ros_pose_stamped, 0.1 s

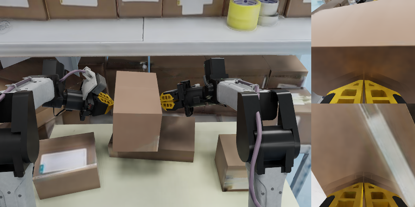R 466 -29 220, 22 93 -31, -48 -18 -86, 0. L 447 128 221, 33 -87 -36, -94 -29 -16, 0. Camera -248 -24 740, 80 2 -60, 2 -100 0
right_pose: {position: {x: 0.4663, y: -0.0288, z: 0.2202}, orientation: {x: -0.765, y: 0.266, z: 0.061, w: 0.584}}
right_gripper: {position: 0.0000}
left_pose: {position: {x: 0.4470, y: 0.1276, z: 0.2213}, orientation: {x: 0.635, y: -0.527, z: 0.490, w: 0.281}}
left_gripper: {position: 0.0000}

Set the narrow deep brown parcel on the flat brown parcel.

right_pose: {position: {x: 0.4667, y: -0.0419, z: 0.2310}, orientation: {x: -0.753, y: 0.226, z: 0.063, w: 0.614}}
left_pose: {position: {x: 0.4735, y: 0.0778, z: 0.2282}, orientation: {x: 0.571, y: -0.562, z: 0.511, w: 0.312}}
